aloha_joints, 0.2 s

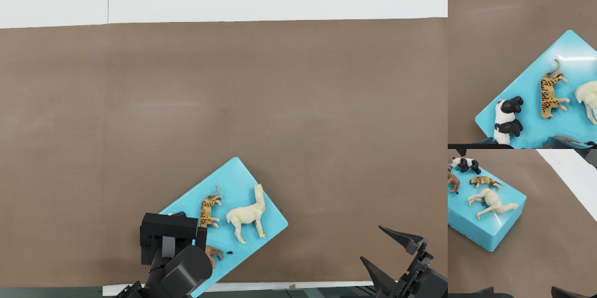R joints 9 65 68 -46 -34 -49, 290 -295 245, 52 64 -57, 86 -42 31, 74. L joints -50 112 118 -74 -21 -37, 296 119 207, 50 -3 -86, -13 -99 -4, 74. Camera 409 8 865, 14 1 -99, -2 -100 -1
[-0.865, 1.949, 2.056, -1.294, -0.374, -0.645, 1.00, 0.155, 1.142, 1.195, -0.800, -0.590, -0.855, 1.00]

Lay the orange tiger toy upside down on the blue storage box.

[-0.836, 1.884, 2.000, -1.274, -0.340, -0.606, 1.00, 0.155, 1.138, 1.197, -0.802, -0.583, -0.852, 1.00]
